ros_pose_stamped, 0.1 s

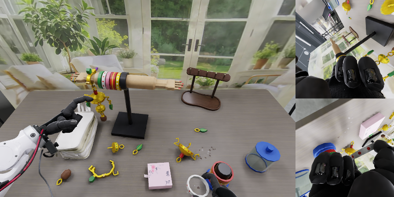R 267 -197 84, 40 74 -54, -81 56 18, 68, tips -43 -108 210, -29 -193 207, -10 -117 108, 4 -115 106, 15 -113 96. L 436 199 258, -11 -99 4, 99 -11 -8, 93, tips -66 102 194, -46 217 193, -8 129 111, 4 125 97, 20 119 86. Camera 87 -21 690, 73 2 -68, 2 -100 -1
right_pose: {position: {x: 0.2673, y: -0.1972, z: 0.0838}, orientation: {x: -0.370, y: 0.796, z: 0.289, w: 0.382}}
right_gripper: {position: 0.0682}
right_thumb: {thumb_x: -0.0431, thumb_y: -0.1077, thumb_z: 0.2098}
right_index: {index_x: -0.0288, index_y: -0.1931, index_z: 0.2067}
right_middle: {middle_x: -0.0097, middle_y: -0.1174, middle_z: 0.1080}
right_ring: {ring_x: 0.0042, ring_y: -0.1154, ring_z: 0.1064}
right_little: {little_x: 0.0151, little_y: -0.1128, little_z: 0.0964}
left_pose: {position: {x: 0.4356, y: 0.1987, z: 0.2579}, orientation: {x: 0.498, y: 0.484, z: -0.556, w: 0.457}}
left_gripper: {position: 0.0930}
left_thumb: {thumb_x: -0.0663, thumb_y: 0.1023, thumb_z: 0.1944}
left_index: {index_x: -0.0462, index_y: 0.2168, index_z: 0.1926}
left_middle: {middle_x: -0.0081, middle_y: 0.1287, middle_z: 0.1110}
left_ring: {ring_x: 0.0043, ring_y: 0.1251, ring_z: 0.0965}
left_little: {little_x: 0.0203, little_y: 0.1187, little_z: 0.0862}

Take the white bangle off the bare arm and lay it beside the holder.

right_pose: {position: {x: 0.2737, y: -0.1991, z: 0.0596}, orientation: {x: -0.420, y: 0.803, z: 0.235, w: 0.352}}
right_gripper: {position: 0.0616}
right_index: {index_x: -0.0295, index_y: -0.1938, index_z: 0.2067}
